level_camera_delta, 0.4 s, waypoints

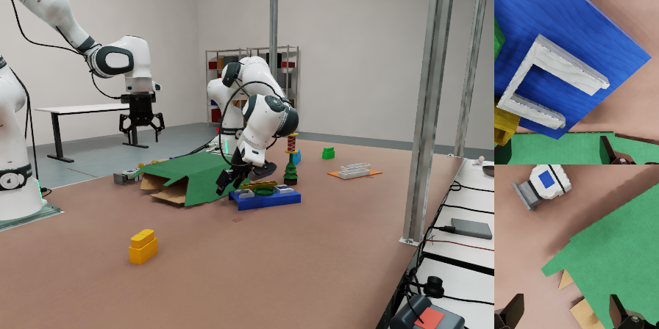R -368 220 1213, 1 100 -1, 93 0 37, 89. L -70 368 1120, -43 86 28, -57 -2 -82, 89. Camera 397, 0 24 97, 100 0 0

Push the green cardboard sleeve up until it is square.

R497557617499438499500 L503501501501502498500
